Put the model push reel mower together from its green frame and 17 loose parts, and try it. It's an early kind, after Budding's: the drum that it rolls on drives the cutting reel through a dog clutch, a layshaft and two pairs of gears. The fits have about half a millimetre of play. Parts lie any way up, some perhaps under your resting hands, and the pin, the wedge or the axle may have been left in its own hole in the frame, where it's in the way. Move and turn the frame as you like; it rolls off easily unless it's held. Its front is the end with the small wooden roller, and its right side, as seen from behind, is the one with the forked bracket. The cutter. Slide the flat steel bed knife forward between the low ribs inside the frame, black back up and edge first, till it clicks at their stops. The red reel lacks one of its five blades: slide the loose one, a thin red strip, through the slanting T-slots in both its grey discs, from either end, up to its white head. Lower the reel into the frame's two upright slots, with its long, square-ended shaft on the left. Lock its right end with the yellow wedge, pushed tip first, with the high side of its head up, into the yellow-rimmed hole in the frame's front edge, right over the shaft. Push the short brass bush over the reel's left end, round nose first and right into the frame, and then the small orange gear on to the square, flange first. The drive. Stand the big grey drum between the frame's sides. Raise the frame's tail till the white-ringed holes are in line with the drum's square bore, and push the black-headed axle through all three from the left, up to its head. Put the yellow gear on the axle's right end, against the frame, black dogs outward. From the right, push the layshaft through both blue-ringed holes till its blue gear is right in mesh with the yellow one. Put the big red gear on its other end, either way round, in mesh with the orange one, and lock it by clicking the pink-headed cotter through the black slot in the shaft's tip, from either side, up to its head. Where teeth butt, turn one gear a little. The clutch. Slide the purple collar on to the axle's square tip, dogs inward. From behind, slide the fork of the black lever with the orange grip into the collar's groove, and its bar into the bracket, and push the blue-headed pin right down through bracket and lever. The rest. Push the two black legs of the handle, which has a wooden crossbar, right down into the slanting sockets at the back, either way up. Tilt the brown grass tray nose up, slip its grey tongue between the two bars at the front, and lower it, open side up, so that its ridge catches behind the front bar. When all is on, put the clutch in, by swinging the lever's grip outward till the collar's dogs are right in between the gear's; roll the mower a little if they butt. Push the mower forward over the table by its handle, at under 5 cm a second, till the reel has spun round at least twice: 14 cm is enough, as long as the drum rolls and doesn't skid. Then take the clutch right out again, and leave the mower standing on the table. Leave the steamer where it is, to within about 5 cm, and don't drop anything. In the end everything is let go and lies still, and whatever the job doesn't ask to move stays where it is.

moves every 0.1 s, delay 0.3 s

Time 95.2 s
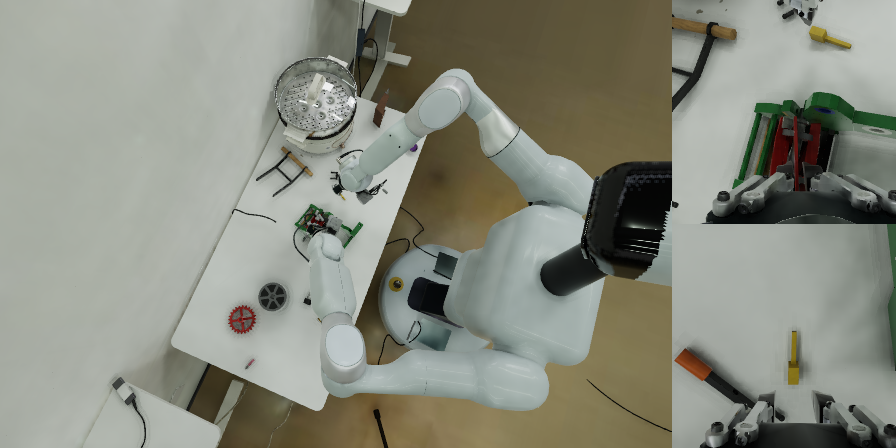C577 R501823361484597520421500438033e563676365 L481816323488589545589530465010e503692220

R500513501
R499510501
R499507501
R499507500
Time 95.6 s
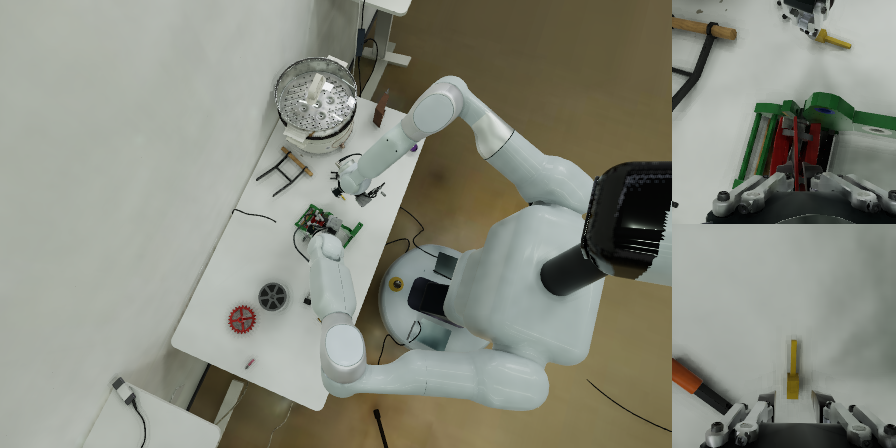C577 R500829362484597521422500438033e562681365 L481816323488589545589530465010e503692220

R499507499e502511505
R499508499e503512506
R500508500
R501504500
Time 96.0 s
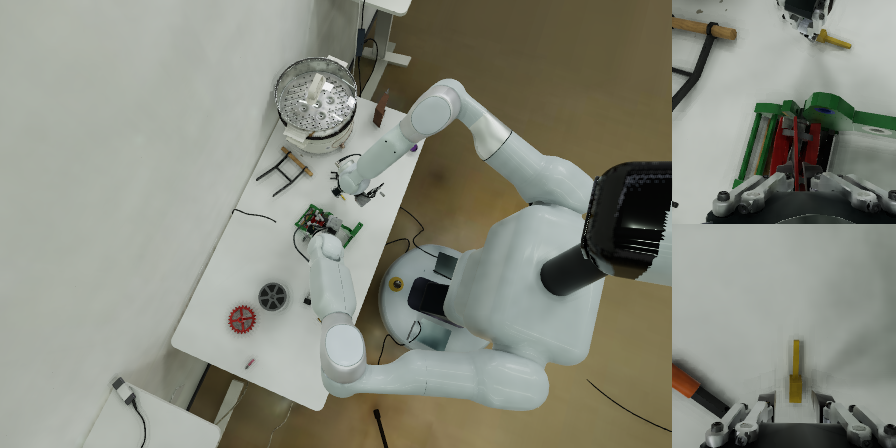C577 R500831362484596521422500438033e562684366 L481816323488589545589530465010e503692220

hold
hold
hold
R500500499500499500467
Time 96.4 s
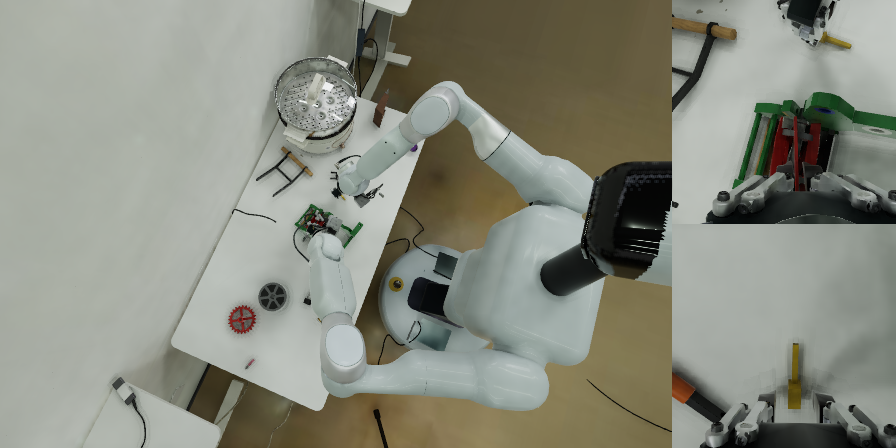C577 R500833363484597521422500438033e562687367 L481816323488589545589530465010e503692220

R500500500500500500467
R500500500500500500479
R500500500500500500492
R501500500500500500492
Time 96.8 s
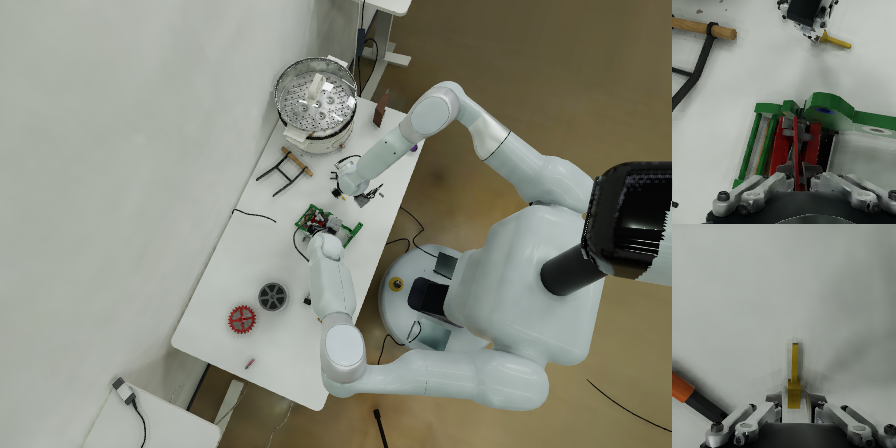C577 R500833363484596521422500438010e562687367 L481816323488589545589530465010e503692220

R500500500500500500492
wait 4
R495488498500498500492 L512483492502505500516
R489476496500497500492 L524466484505510500516
R479476494500495501492 L528474478505509500511
R472483490500493501492 L532491478503508500500
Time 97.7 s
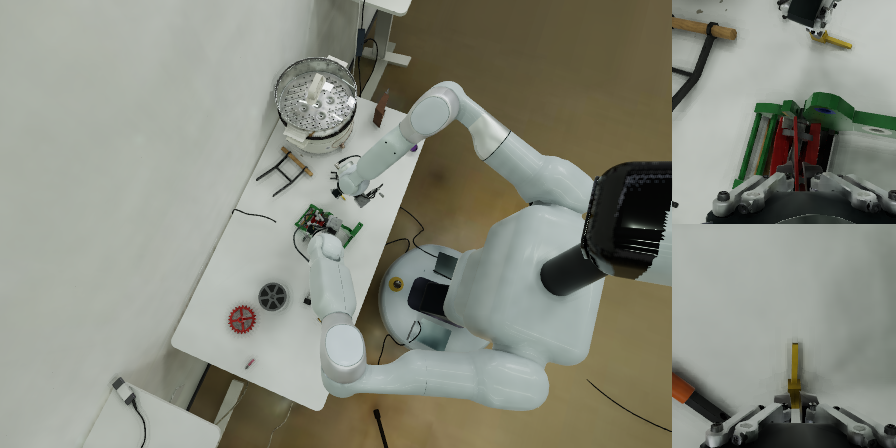C577 R499830362484597520423500437010e562685366 L484811321490587548587531461018e503689215

R470487489501493501492e495505494 L535499477503508500500
R478490492501496501492e498507499 L522498485502505500500e502504476
R478493490500496501492 L522501484502504499500e503507476
R473493490500493500492 L528502483504506500500
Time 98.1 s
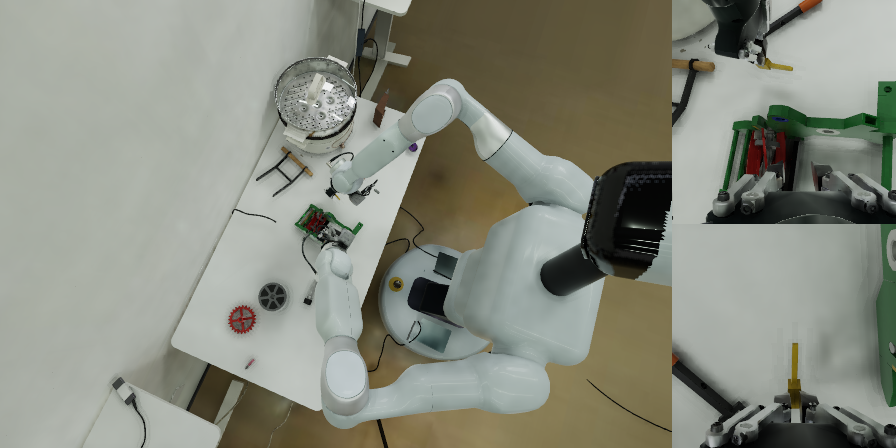C577 R489823359482596519428500430010e561683364 L495806313495585553581535453025e504685204

R468491488500492501492 L532505478503507500500
R479494492501496501492e497509498 L521504486501504499500
R484496493501497501492e499512500 L514509491502503499500
R483498490499496500492 L512513493503504500500
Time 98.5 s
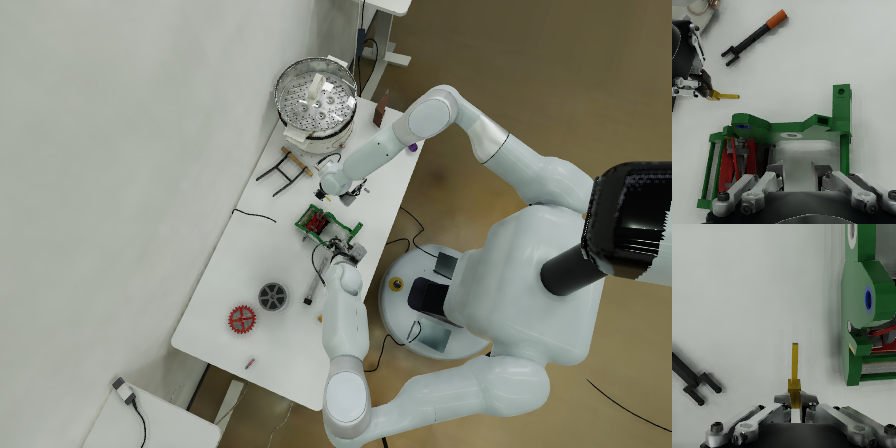C577 R480820356480596517434500425010e559685362 L504807307498582557578537449025e505686197

R482496493500496500492 L514517489501504500500
R484496493500497501492 L512513492501503500500e501512492
R491500492e500510501 L507511498e500513496
R495502494500498500492e501512503 L503510502
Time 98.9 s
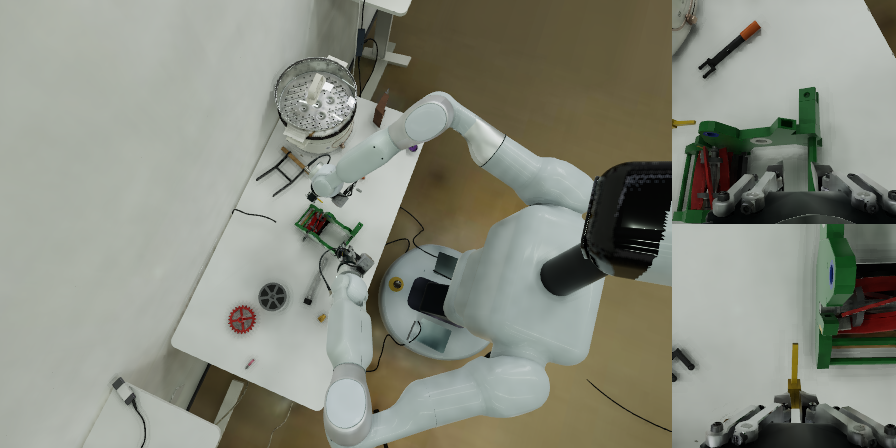C577 R474819353479596517438500422010e558688361 L509811305501581559574539446025e505688194

R498504493 L500507505
R498503497 L500506504
R497502496 L501507504
R497502495501499500492 L500507504
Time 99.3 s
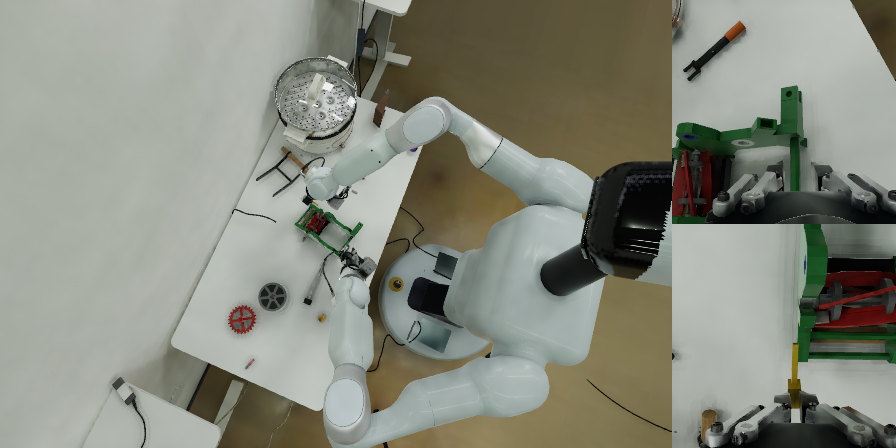C577 R471819351478596516440500420010e557690360 L511815305502580560574539445025e505692194

R497502495e502511503 L500507504
R499502496e503510505 L500504502
R500503497
hold
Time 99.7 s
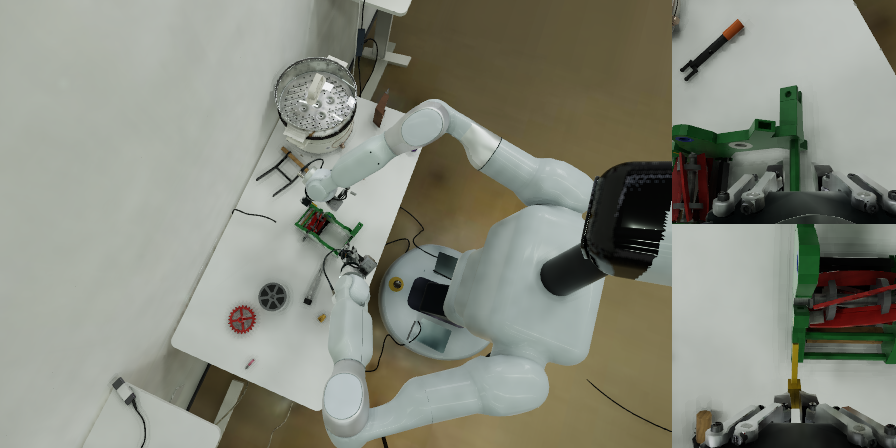C577 R470819349478596517441501420010e556692360 L511817306502580560574539445025e505694196

hold
hold
hold
hold
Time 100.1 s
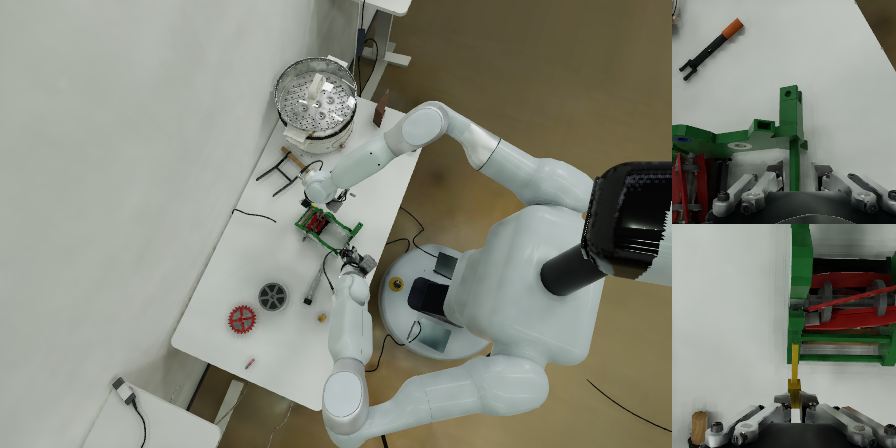C577 R470820349478596517440500420010e557694360 L511818306502580560574539445025e505695197

hold
L499507506501501501500
L498513511
L500513509
L500510508
L500508507
L501507506
L500507505
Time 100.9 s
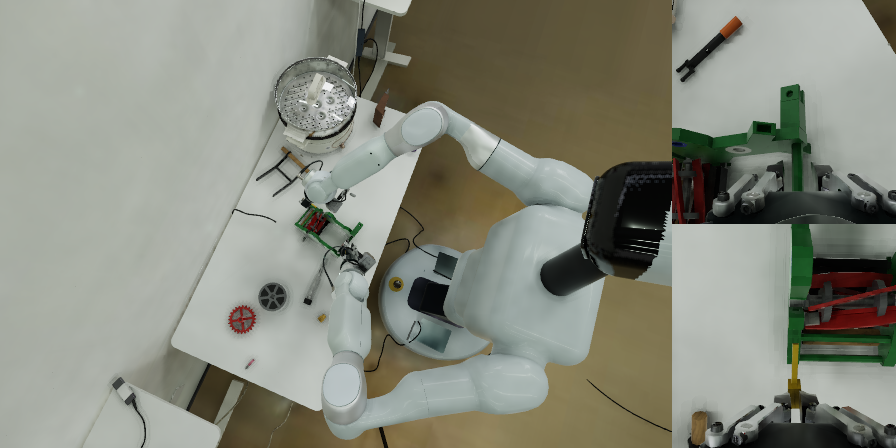C577 R470820349478596517440500420010e557694360 L511822310502580560573540445025e504698200

L501505504
L501505504
L500505504
L501506504
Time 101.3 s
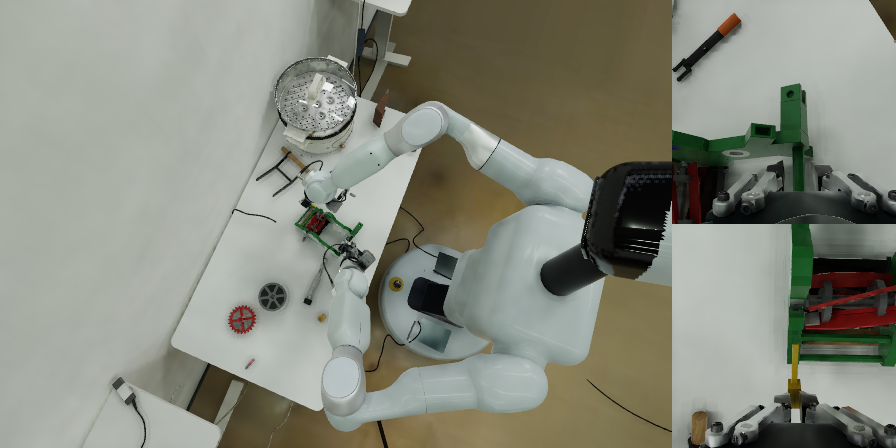C577 R470820349478596517440500420010e557694360 L511825312502580560573540445025e504700203

L500503503
hold
hold
hold
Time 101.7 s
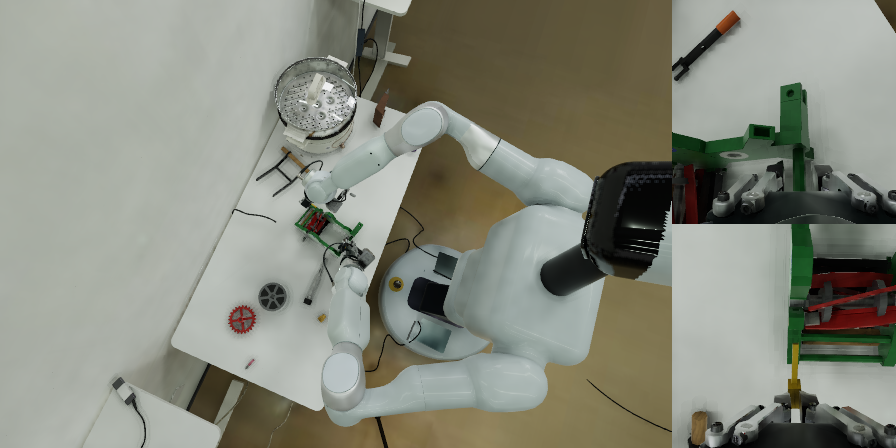C577 R470820349478596517440500420010e557694360 L511827313502580560573540445025e504702204

hold
L501500500500500500475
L501500500500500500475
L501500500500500500486
L500499500500500500491
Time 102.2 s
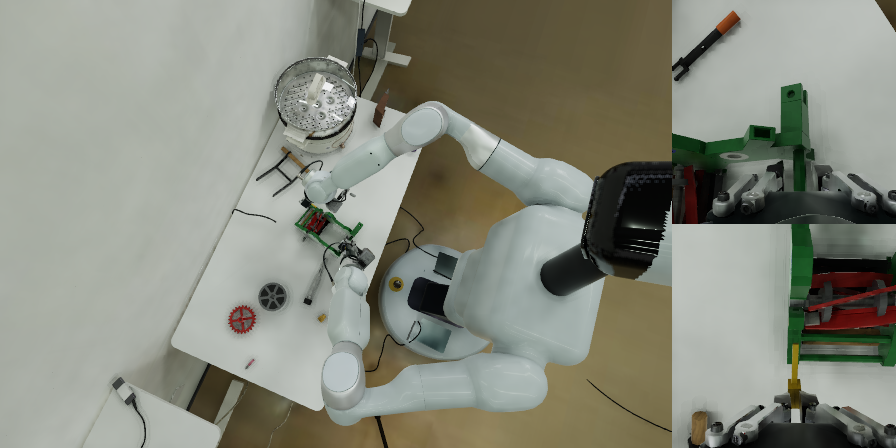C577 R470820349478596517440500420010e557694360 L511827313502580560573540445012e504702205

L500500500500500500491
L500500500500500500491
hold
hold
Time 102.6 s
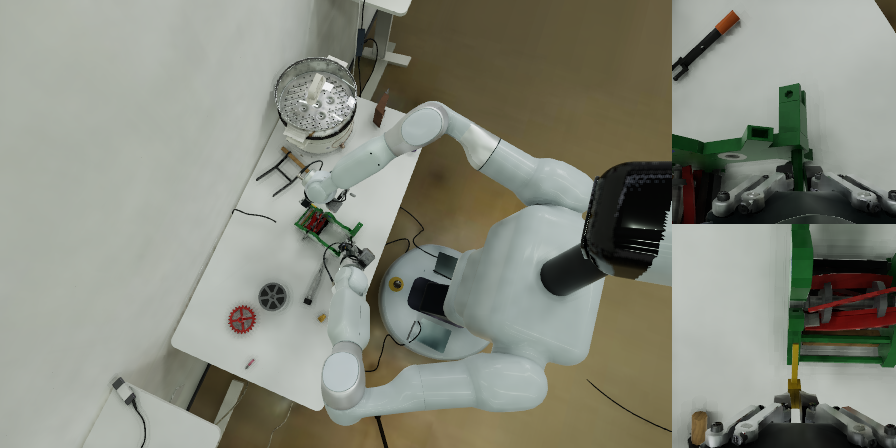C577 R470820349478596517440500420010e557694360 L511827313502580560573540445010e504702205

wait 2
R503503498
R506507496
R507507496
R506506496
R504503498e505508507
R503501499e506508508
R502501497
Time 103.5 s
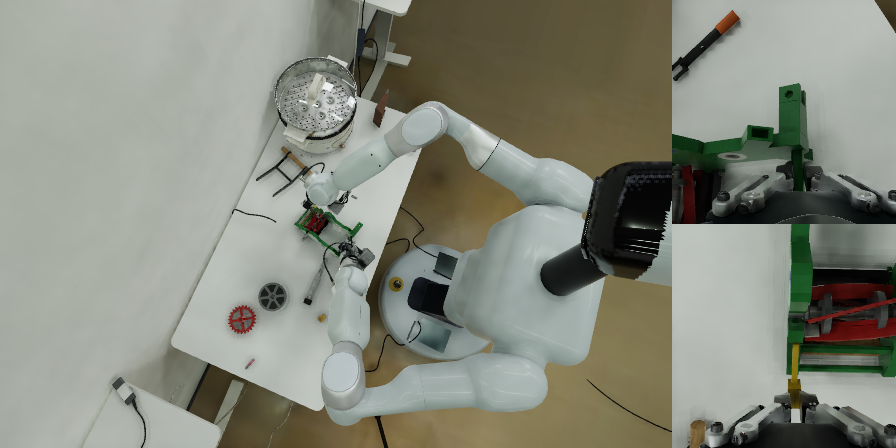C577 R471822347478596517440500420010e557695361 L511827313502580560573540445010e504702205

R501501497
R502502498
R501502498
R501501498
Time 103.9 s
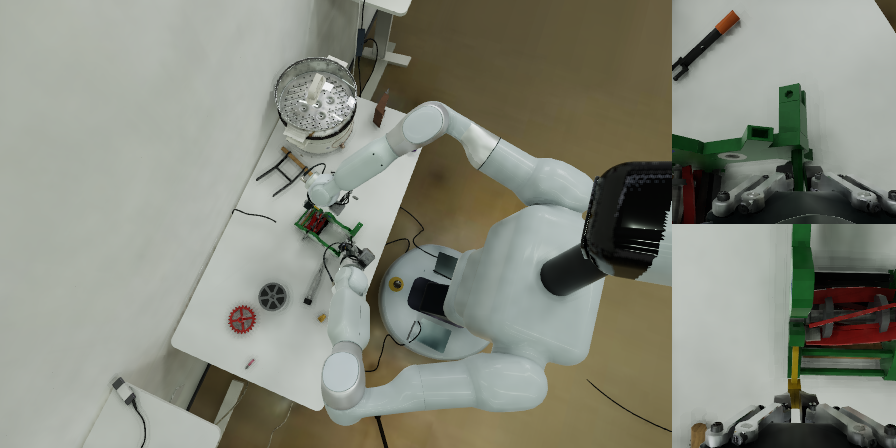C577 R472822347478596517440500420010e558697362 L511827313502580560573540445010e504702205

R501501498e504507505
R501500499e504507506
R502500498
R502499499
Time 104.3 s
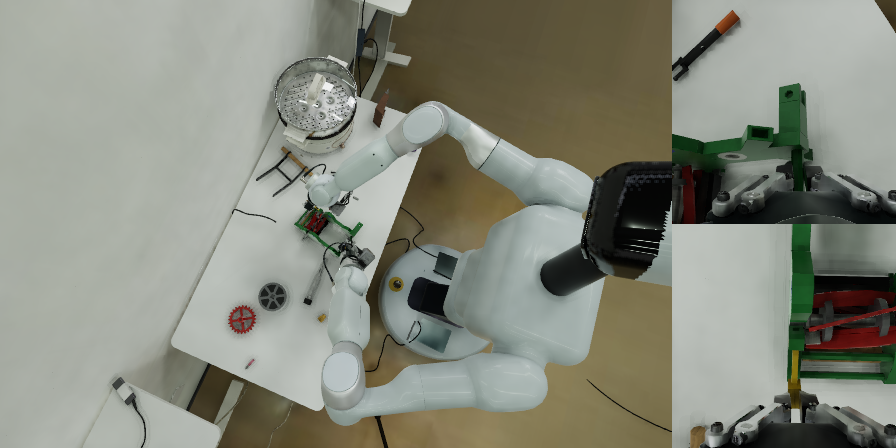C577 R472822347478596517440501420010e559698363 L511827313502580560573540445010e504702205

R502499499
R502500499
R501500500
R501501500e504506504
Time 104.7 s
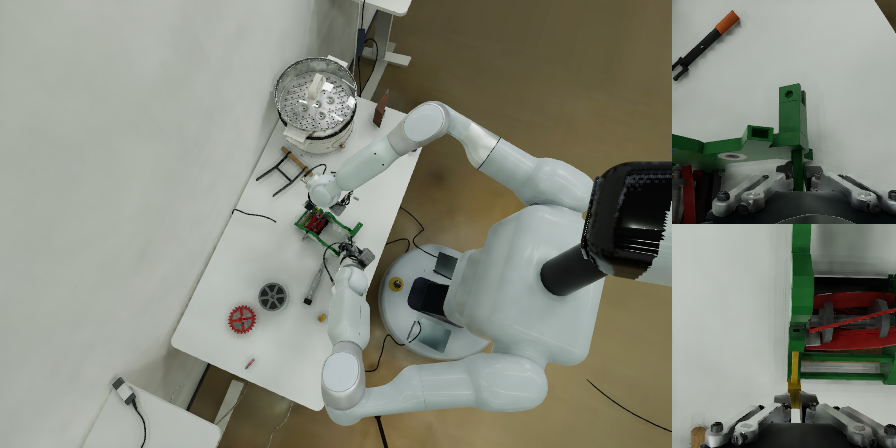C577 R473822347478596517440500420010e559699364 L511827313502580560573540445010e504702205

Re504507504
R502502499
R502501499
R503500497
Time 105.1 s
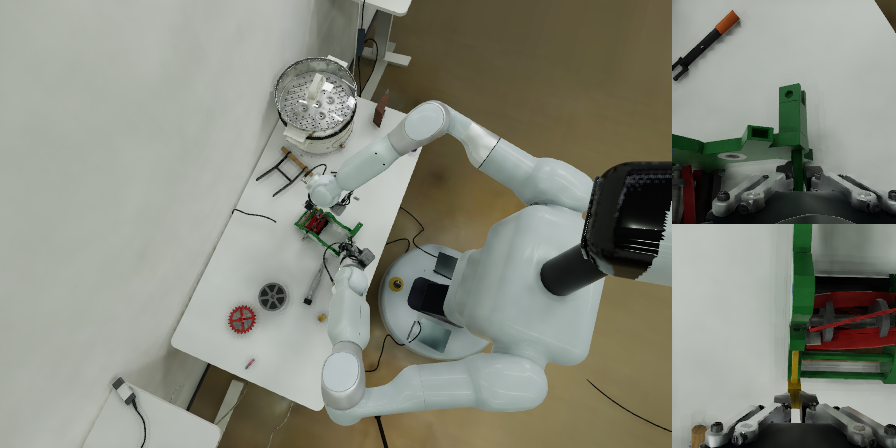C577 R473822347478596517440500420010e560700364 L511827313502580560573540445010e504702205

R504500496
R503500498
hold
hold
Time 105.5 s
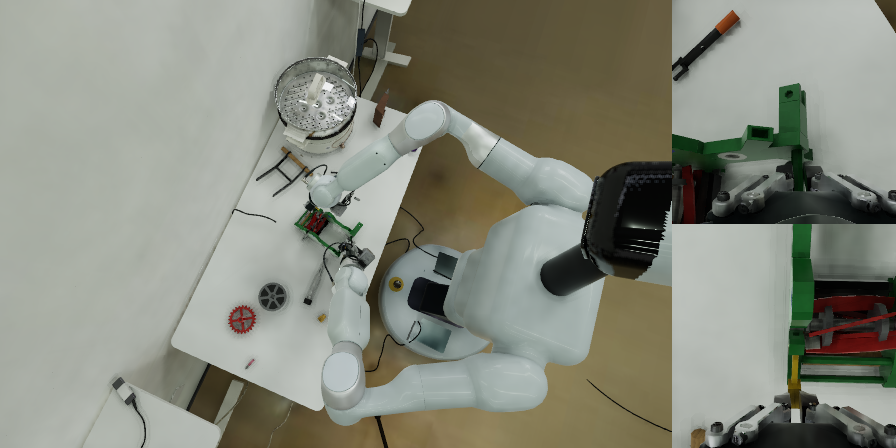C577 R474822346478596517440500420010e560700365 L511827313502580560573540445010e504702205

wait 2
R502500498
R505501497
R508501494
R509501493
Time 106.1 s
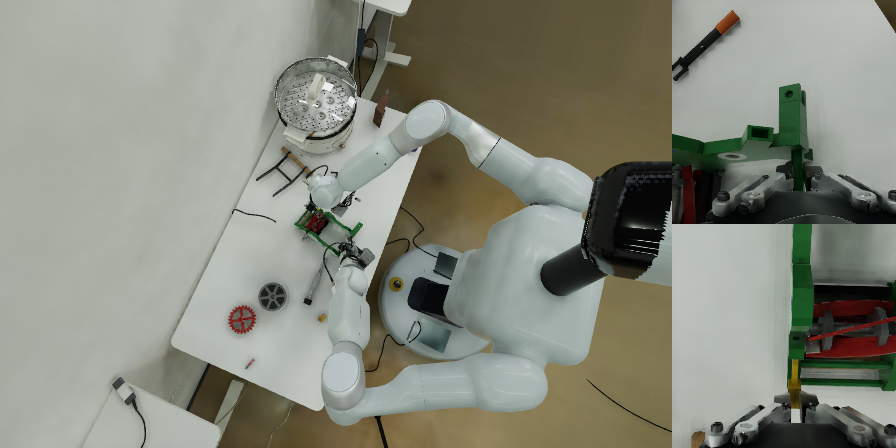C577 R474822346478596517440500420010e561700365 L511827313502580560573540445010e504702205

R508501493
R507501495e505504505
R507501495e505505505
R506501495
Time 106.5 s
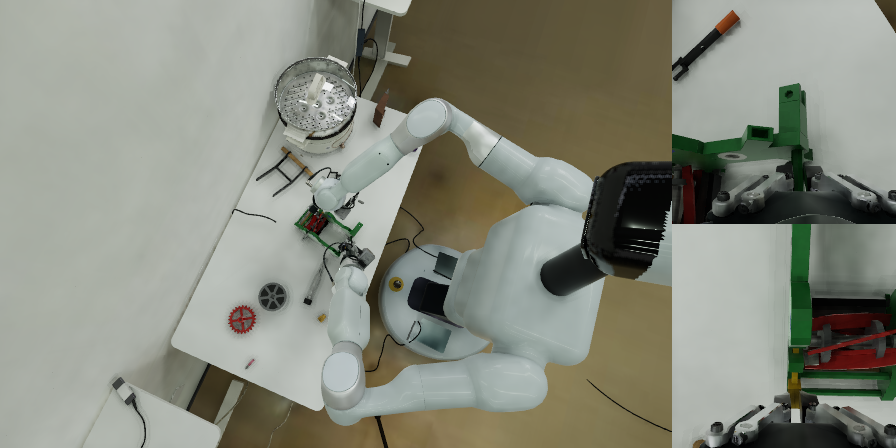C577 R477822343478596517440500420010e562700366 L511827313502580560573540445010e504702205

R505501496
R505501496
R506501495
R505501495
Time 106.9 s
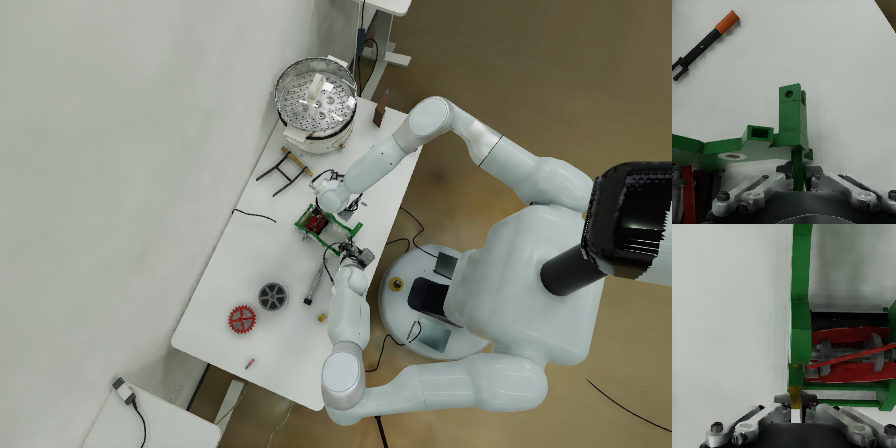C577 R479822342477596517440500420010e563701368 L511827313502580560573540445010e504702205

R503502495
R503502495
R503502496
R503502496
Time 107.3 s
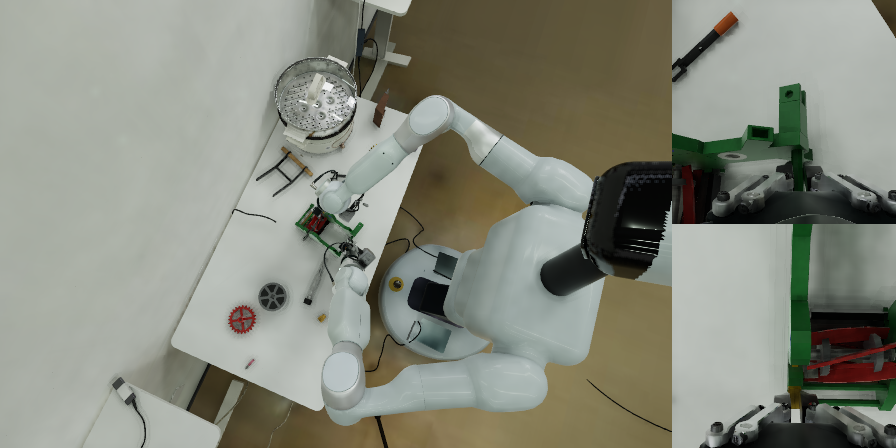C577 R480822342477596518440500420010e563701368 L511827313502580560573540445010e504702205

R503502495
R503501496
R503501496
R503502496
R502502496
R502501496
R502501496
R502502496
R502501496499500500518 L499500500500500500518
R502501496499500500518 L499500500500500500518
R501501498499500500514 L499500500500500500515
R497499503 L503500500
R497498503 L503500500
R498498503 L503500500
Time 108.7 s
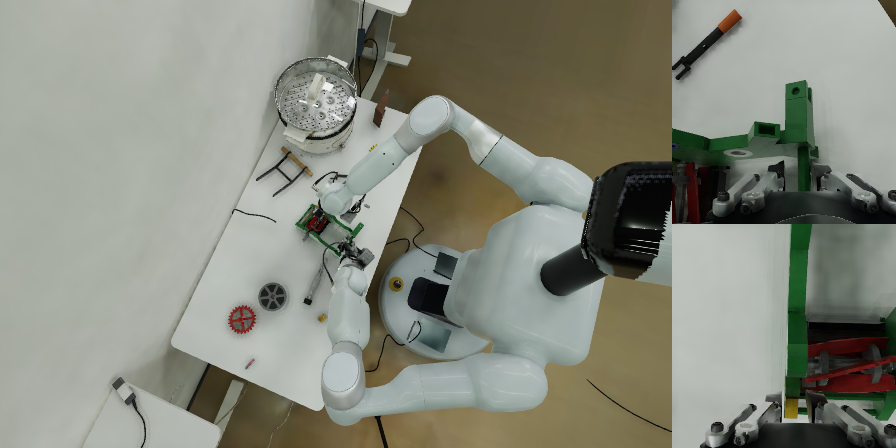C577 R481823340478596516440500420026e563701368 L510827314501580561573540445027e504702205

R498499503 L502500500
R499493503 L502493494
R499488503501500500500 L502486488
R502479500 L499477481
R506473495 L499472478
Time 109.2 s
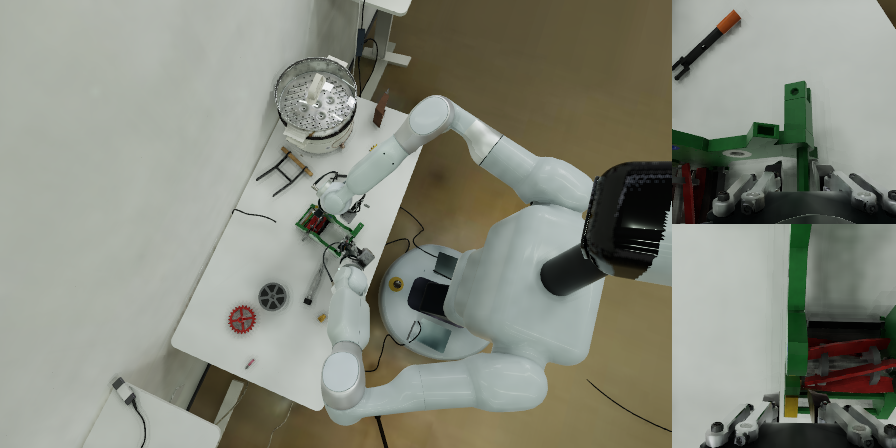C577 R481822341478596517440500420026e564699369 L511824313502579561573540445027e504699202

R503481496 L494471477498501498500
R500492499 L492472477497502497500
L486471479497502497500e509481473
L492483487e506491482
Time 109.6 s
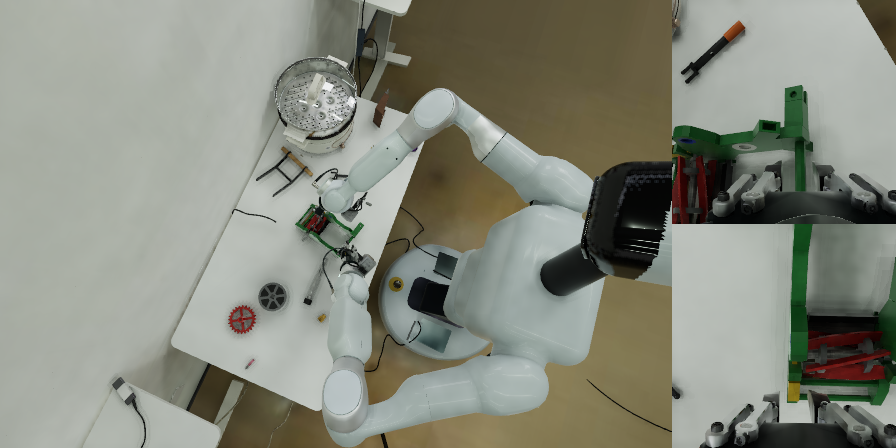C577 R482814340477596517440500420026e565696370 L511815305505580559573537443027e505693194

L488490484499500499500
L488494473498502497500
L481494466497501497500
L484497478
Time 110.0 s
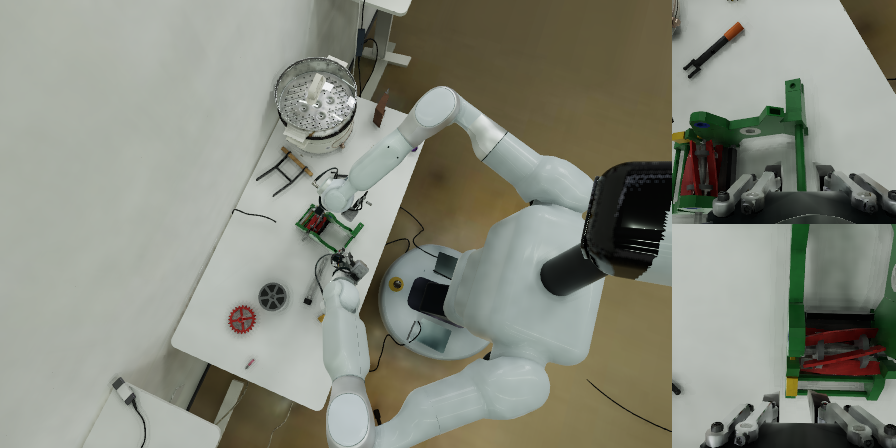C577 R482814340478596517440500420026e565696370 L508807298510582556573533440027e508686186

L485499478498500499500e507501484
L486500470497502497500e508502481
L479500466497501497500
L485499478
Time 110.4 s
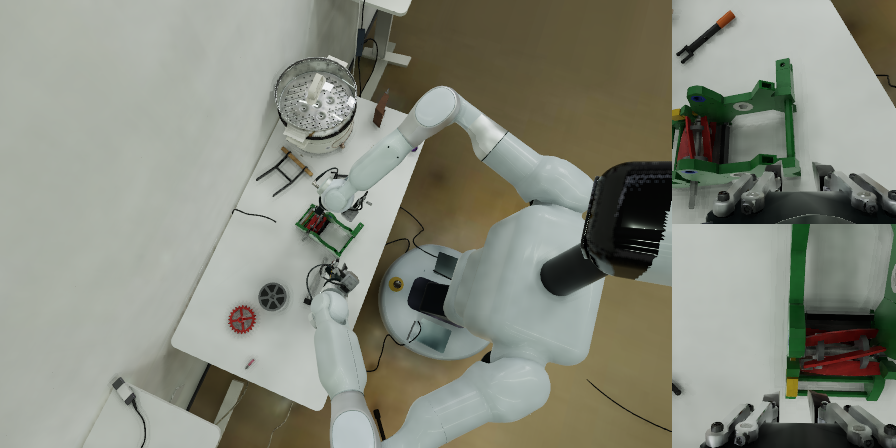C577 R482814340478596517440500420026e565696370 L504806287514583553572528437027e511684180

L485500477498500499500
L485501470497501497500
L479501465496500498500
L484501477
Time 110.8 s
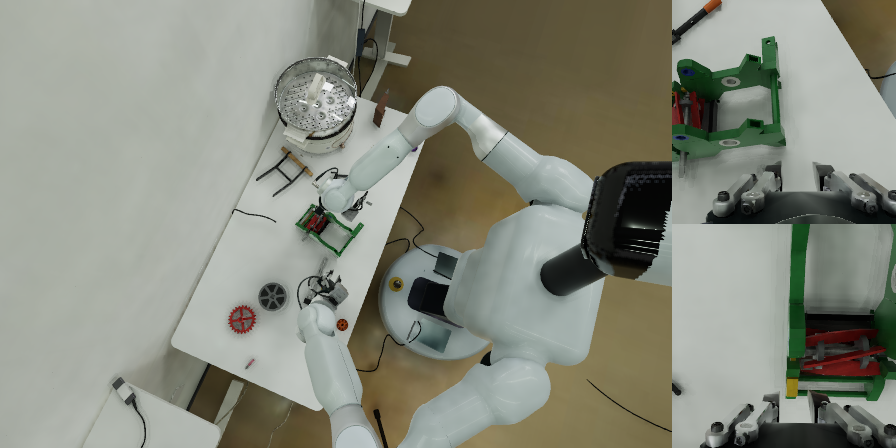C577 R482814340478596517440500420026e565696370 L498805275520585550572522434027e513684174

L486501477498501498500e505506490
L486501470497502497500e505508489
L479502466497500497500
L486502478
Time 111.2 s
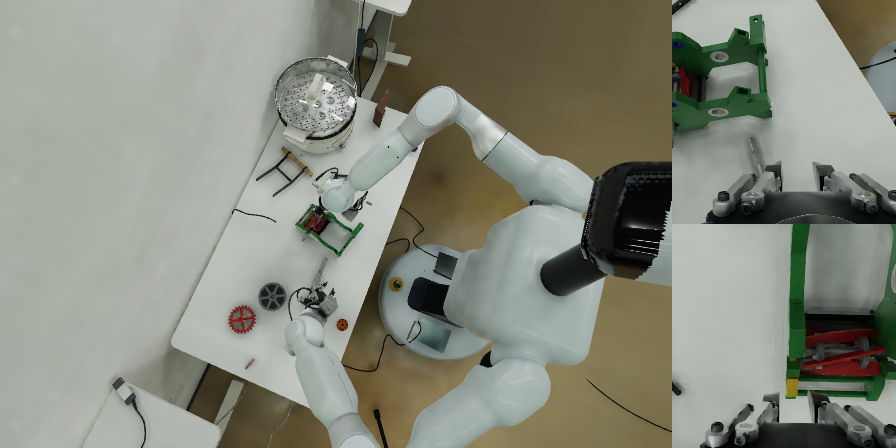C577 R482814340478596517440500420026e565696370 L493805264524586545571516431027e515684171

L485503476498500499500
L487503469497501497500
L482504464496500497500
L487504476497500498500
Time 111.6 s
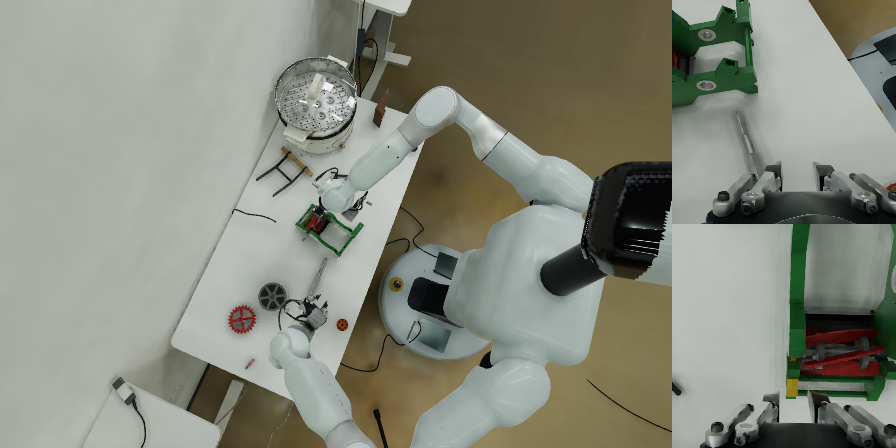C577 R482814340478596517440500420026e565696370 L487805254528586542570512429027e516685169

Re502505502 L487507476497500498500e500510499
Re502505502 L487510471497502497500e498514501
R500501498 L483512468497501497500
L488508479
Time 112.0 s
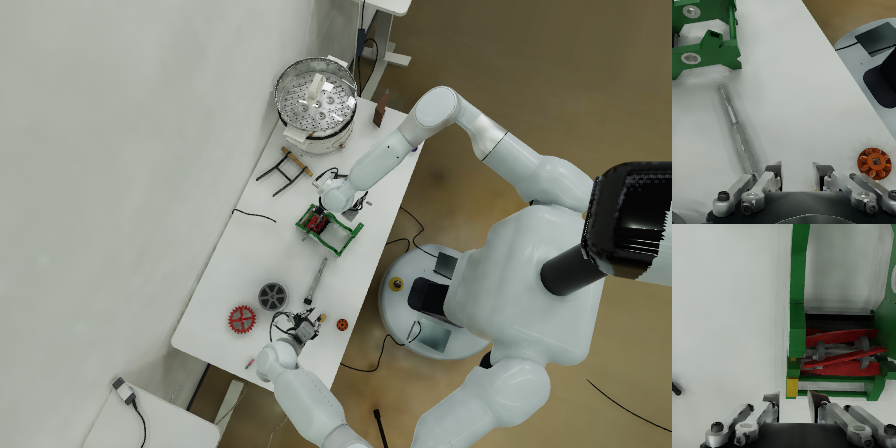C577 R482814341478596517440500420026e565696371 L483806245532587538569507428027e516686169

L493513488498500499500
L497518490498501498500
L497520489498500498500
L496517490498500498500e498516504
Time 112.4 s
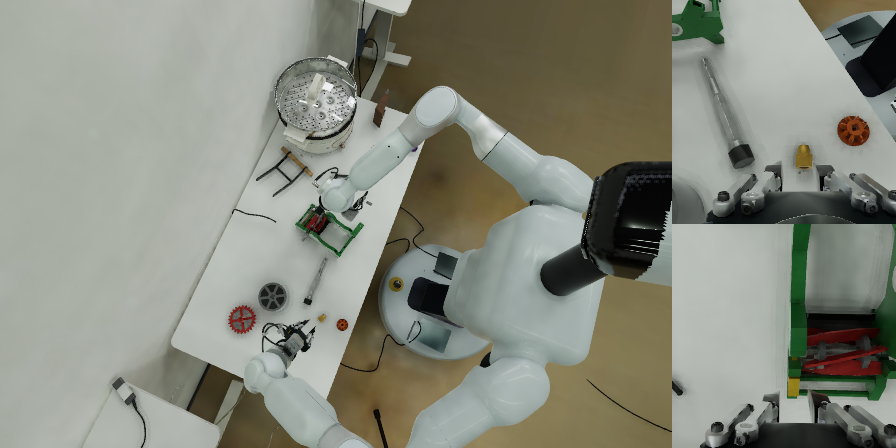C577 R482814340478596517440500420026e565697371 L478811236535587535567502426027e514691171

L498510494e500513500
L500508500
L502508501
L503509500
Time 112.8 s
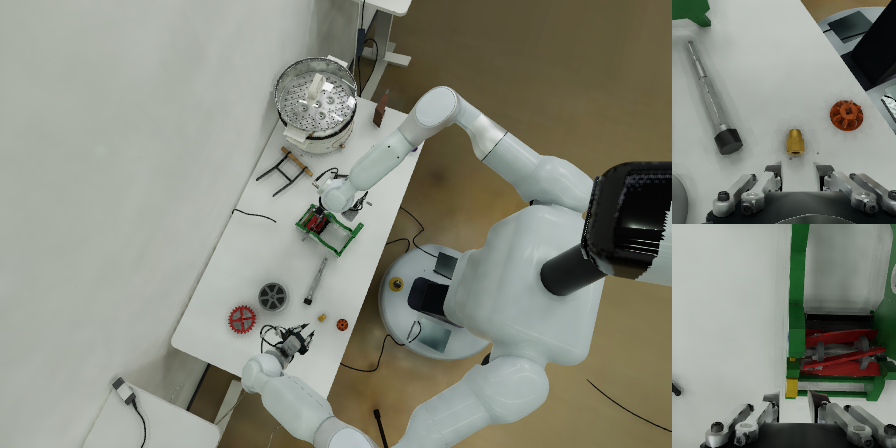C577 R482814340478596517440500420026e565697371 L478816233538586533567499426027e513695173

L502509500
L502509500
L502509500
L502507499e502509497
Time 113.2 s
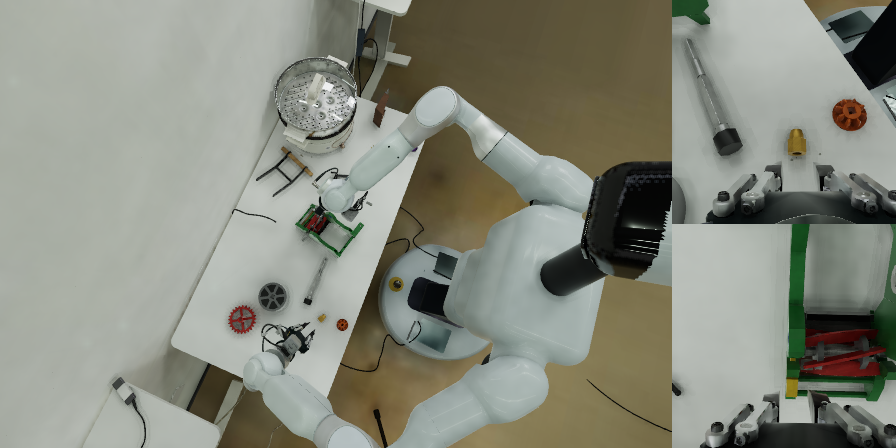C577 R482814340478596517440500420026e565697371 L478819234538586534567500426027e513697173

L501505498e502508496
L500502499
L500502497
L500501497
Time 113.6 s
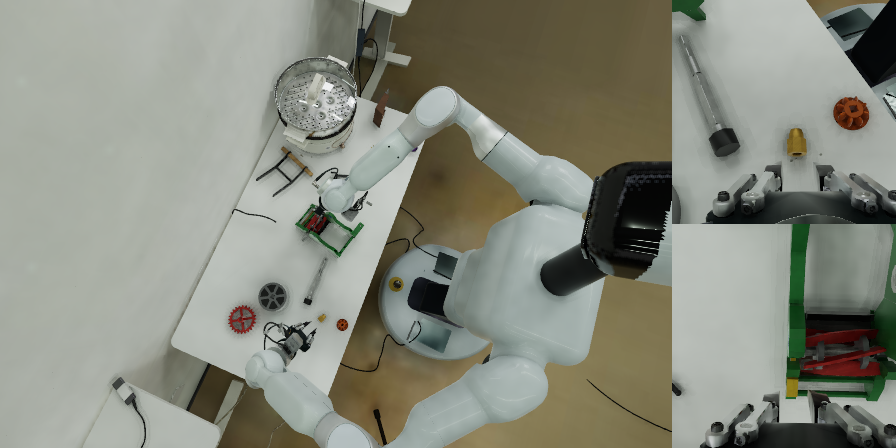C577 R482814340478596517440500420026e565697371 L479821235538586533567500425027e513699174

L500501497
L500501498
hold
hold
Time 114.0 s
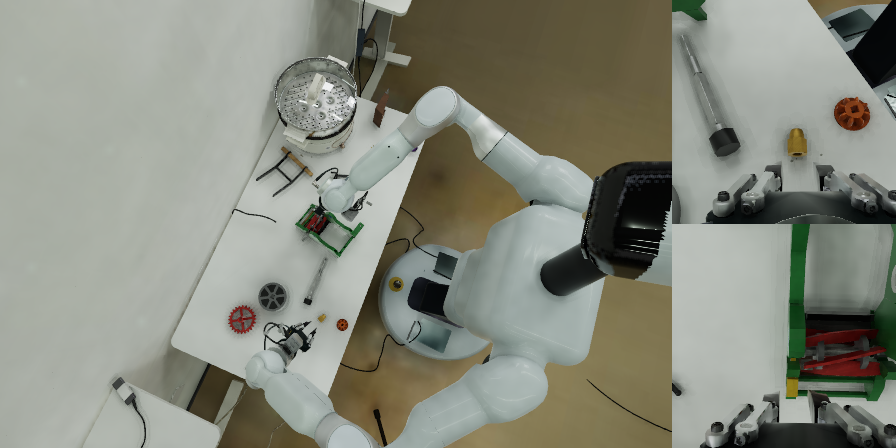C577 R482814340478596517440500420026e565697371 L479821234538586533567499426027e513700173

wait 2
L505508505500499500516
L510514509500499500516
L513514509500500499511
L510512508
L507511506
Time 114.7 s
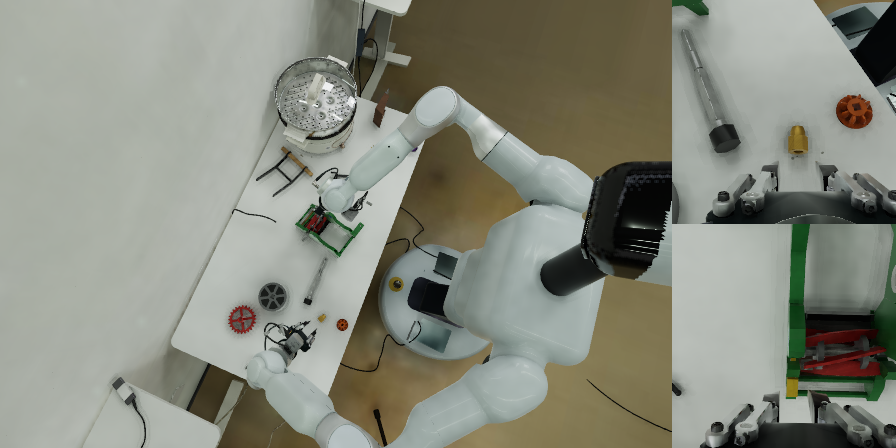C577 R482814340478596517440500420026e565697371 L480824235537587534568500427040e513700173

L506510505e501508499
L505508505e502508499
L504505505
L503505503
